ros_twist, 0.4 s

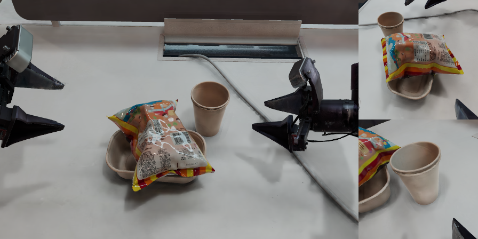R 427 -152 98, 32 89 -33, 89 -40 -21, 87. L 346 200 198, 21 -84 -50, -97 -25 1, 87. Camera -51 -3 599, 68 2 -73, 3 -100 0

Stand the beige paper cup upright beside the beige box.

right_twist: {linear: {x: 0.054, y: -0.027, z: -0.067}, angular: {x: 0.31, y: -0.38, z: 0.20}}
right_gripper: {position: 0.088}
left_twist: {linear: {x: 0.000, y: 0.000, z: 0.000}, angular: {x: 0.00, y: -0.01, z: -0.01}}
left_gripper: {position: 0.088}
